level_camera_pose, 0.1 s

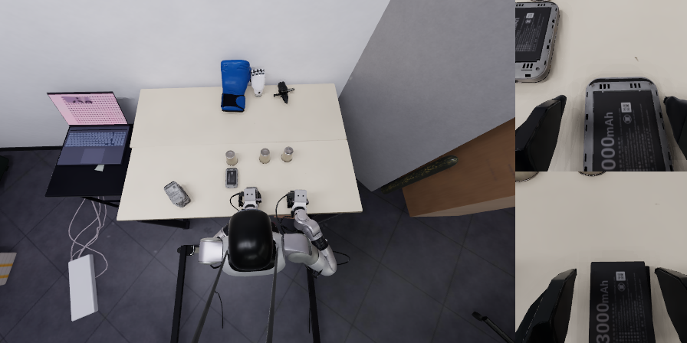R 176 942 239, 0 59 81, 100 1 -1, 60. L -42 974 255, -5 59 81, 100 2 4, 73. Camera 1006, 0 94 35, 100 0 0
R544735310500559581600501499060 L489744314495559581600502504073

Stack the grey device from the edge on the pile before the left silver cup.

R545735310502559581600501498060 L491742314497558581600501502073
